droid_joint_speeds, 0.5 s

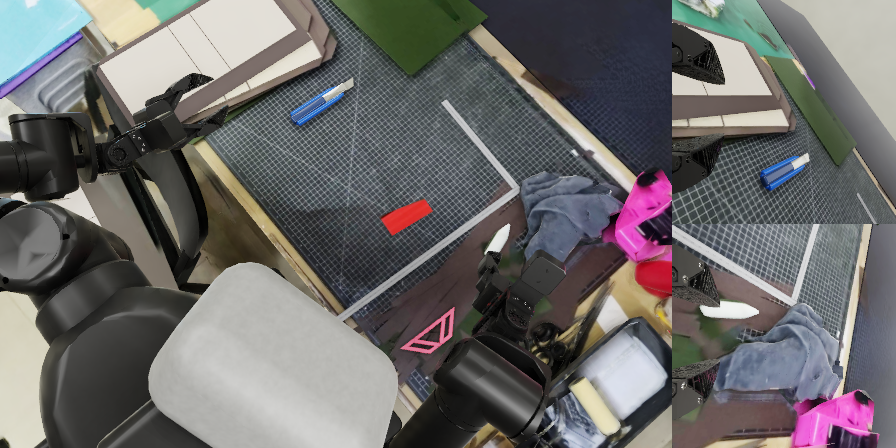R joints -7 0 14 -125 1 83 3, 494 -108 78, 65 17 -74, 26 -97 1, 53. L joints 85 50 33 -123 23 -6 24, 282 492 113, 89 15 -44, -13 -82 -55, 50. Camera 149 -19 1024, 15 18 -97, 77 -64 0

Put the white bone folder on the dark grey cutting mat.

[-0.19, 0.00, 0.07, 0.35, -0.54, -0.12, -0.52, 0.52, -0.26, 0.10, 0.02, -0.10, 0.45, 0.26, -0.14, 0.41]
